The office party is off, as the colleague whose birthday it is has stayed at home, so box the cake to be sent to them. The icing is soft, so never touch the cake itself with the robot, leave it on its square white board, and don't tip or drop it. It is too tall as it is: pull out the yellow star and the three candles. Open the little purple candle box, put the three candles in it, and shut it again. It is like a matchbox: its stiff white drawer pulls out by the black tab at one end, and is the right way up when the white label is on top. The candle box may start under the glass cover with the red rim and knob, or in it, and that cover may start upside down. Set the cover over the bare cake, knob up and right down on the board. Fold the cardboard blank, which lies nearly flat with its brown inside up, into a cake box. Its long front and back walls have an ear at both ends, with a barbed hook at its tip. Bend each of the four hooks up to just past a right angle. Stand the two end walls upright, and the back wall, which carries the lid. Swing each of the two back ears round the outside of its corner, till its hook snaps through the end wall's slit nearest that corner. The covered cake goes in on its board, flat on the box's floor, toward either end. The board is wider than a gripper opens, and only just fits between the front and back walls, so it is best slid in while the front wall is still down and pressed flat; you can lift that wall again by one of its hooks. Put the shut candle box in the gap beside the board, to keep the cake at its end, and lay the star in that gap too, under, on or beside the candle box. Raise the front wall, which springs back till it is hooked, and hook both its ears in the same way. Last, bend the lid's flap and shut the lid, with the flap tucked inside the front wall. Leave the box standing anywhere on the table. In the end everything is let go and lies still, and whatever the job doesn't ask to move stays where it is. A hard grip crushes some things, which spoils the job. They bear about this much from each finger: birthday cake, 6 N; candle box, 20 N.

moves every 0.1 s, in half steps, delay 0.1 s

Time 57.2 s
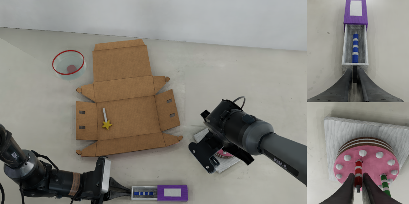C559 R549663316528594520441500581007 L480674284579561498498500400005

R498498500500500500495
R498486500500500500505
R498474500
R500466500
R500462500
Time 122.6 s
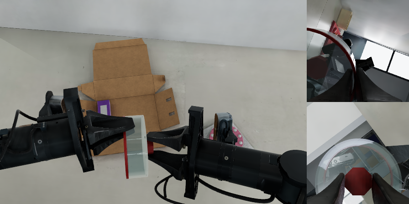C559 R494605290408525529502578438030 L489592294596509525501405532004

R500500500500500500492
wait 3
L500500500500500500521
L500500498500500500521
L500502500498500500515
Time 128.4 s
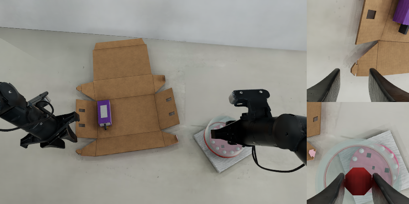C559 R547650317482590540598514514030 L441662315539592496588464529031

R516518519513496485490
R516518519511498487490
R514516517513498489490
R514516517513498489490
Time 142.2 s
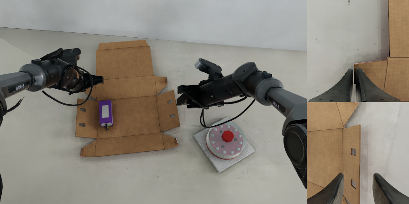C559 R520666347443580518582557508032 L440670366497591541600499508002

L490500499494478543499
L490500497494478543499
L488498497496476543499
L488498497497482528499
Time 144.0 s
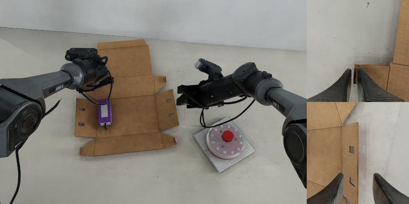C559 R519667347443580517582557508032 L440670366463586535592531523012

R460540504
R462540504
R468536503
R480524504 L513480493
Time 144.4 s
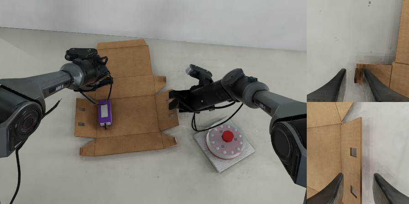C559 R513673347442580517582557508032 L440670366462586534592532522018

R490514503 L523460484
R498506502 L516454474500502484500
L509454469499508468500
L498468462498510454500
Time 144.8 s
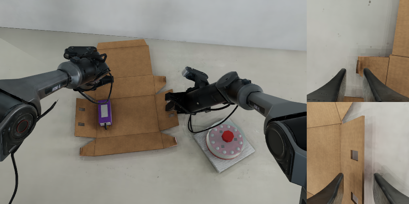C559 R512675347443580517582557508032 L442665363465588533593529522018

L492482461497512450500
R500502500500500500468 L490490459499510448513
R500502500498500500468 L492492459499510448513
R500502498498500500483 L494492460499510448507
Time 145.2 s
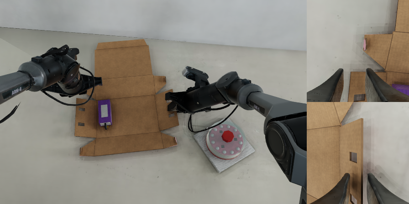C559 R512675348443580518582557508015 L439662355490595531598504517027

R500504496498500498489 L496492462501510448500
R502506496498500498490 L494492462501510450500
R502506498498500498490 L494492462503510449500
R504506496 L494494462503510449500
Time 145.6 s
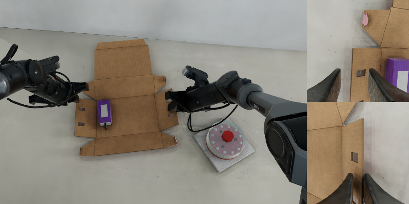C559 R511675348442580518581557508011 L437661347520594527596476513030

R504506498 L494498460501510450500
R500498498499500494490 L502508462499510450500
R496492496499500492490 L509516465499510450500
R492488497501500488490 L510514479499508466500
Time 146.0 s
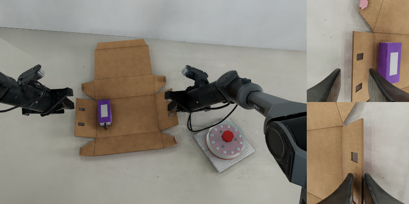C559 R511674348443580518582557507010 L435662341546585526587451509030

R489484495501498486490 L509508489500504480500
R488482497503498486491 L504502496499500492500
R485482495503498486492 L504502496
R483484496503498488492 L506504495
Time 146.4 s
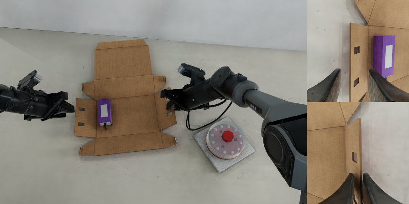C559 R510672348448584518586551506008 L435663339555580525581442507030

R483484496503496488493 L504504496
R482486496503496486494 L504502498
R482486496502498484495
R482488496503498472495
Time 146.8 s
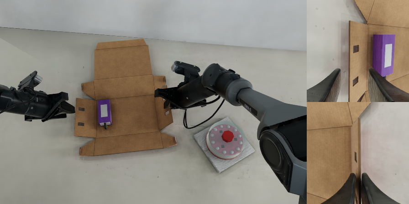C559 R508670347455587518589545508005 L436663339556579525581441507030

R481490494504498463496
R483494494504500455497
R487496495503502453498
R496500496501502468498
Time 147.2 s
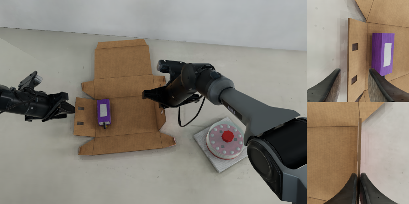C559 R504668347472594521596526511002 L436663339556579524580441507030

R498502496501502470498
R496504496501500468498
R498504496501502470498
R498504496501500466498
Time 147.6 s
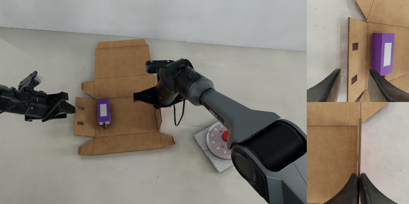C559 R502667347489597523599509511002 L436663339556579524580441507030

R496506496500500464498
R500506496501500468498
R504506496500500478498
R508506495499502488498
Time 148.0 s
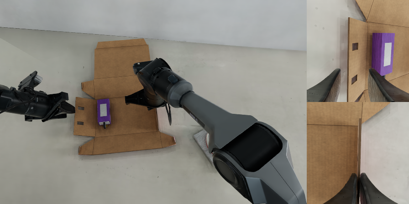C559 R500667347505597525599492511002 L436663339556579524580441507030

R508506495497500492498
R508506495495500494498
R508506497
R508506497
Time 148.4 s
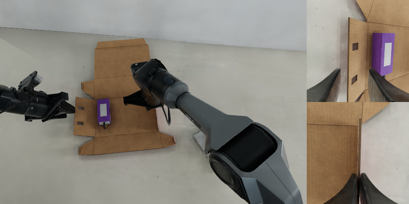C559 R500667347507597525599490511002 L436663339556579524580441507030

R506506497
R506504497
R506504497
R506504497
R504504498
R504504498
R504504498
R504504498
R504504498
R504504498
R504502498
R504502498
R504502498
R502502498
R502502498500500500518 L512524503
R502502498500500500518 L525550508
R500500500500500500513 L529556507
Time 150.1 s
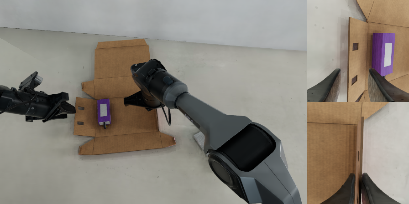C559 R502669346510597523598487512012 L437665339556579524580440508030

R489484511507502507500 L527548507
R483474516509502509500 L515528507
R483474516509502509500 L505514506
R485460510509502509500 L500506504
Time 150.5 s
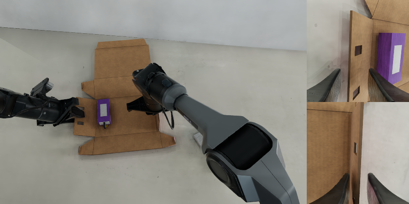C559 R503671344512597520598485513019 L441672339557579524579440509030

R486448503507502507500
R489444495505502506500
R491446487
R520452480496492498513 L498502500502502502470
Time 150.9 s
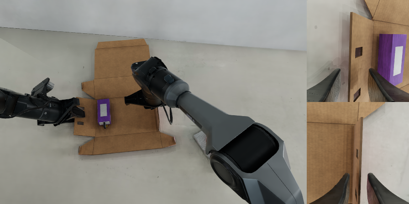C559 R502664346509597525599488512019 L441672340556579524580441508030

R548456475492484497513 L500500500500502500470
R564462474489478495507 L500500500500500500484
R582478474487478493525 L498502500500502502491
R586488476487476493525 L498502498500502502491
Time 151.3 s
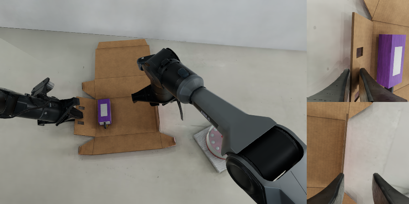C559 R509656344508597523597487520036 L441672340556579525580440508010

R588494473487476493513 L498502500500502502491
R556498480492482497500
R553500483492482499513
R559500482492480499513
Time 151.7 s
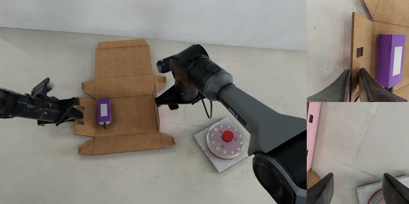C559 R522654341510598518594484531058 L441672340556579525580440508010

R576502478490478497507
R555502485494484499500
R555504485494484499513
R559506482494480499513
